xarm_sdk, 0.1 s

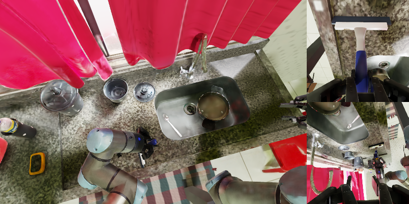R 354 -512 356, 39 82 -41, -89 45 5, 45. L 394 -42 149, -5 -56 -83, 100 0 -6, 26. Camera 289 -16 919, 36 -9 -93, -25 -97 0
right.set_servo_cartesian([354.2, -512.3, 356.3, 173.5, 65.7, -122.4])
right.set_gripper_position(434)
left.set_servo_cartesian([394.2, -42.3, 148.7, -176.2, 33.7, 92.2])
left.set_gripper_position(255)

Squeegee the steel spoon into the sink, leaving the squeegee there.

right.set_servo_cartesian([354.0, -512.2, 356.3, 173.5, 65.7, -122.4])
left.set_servo_cartesian([394.8, -59.4, 148.7, -176.6, 34.1, 92.0])
left.set_gripper_position(0)
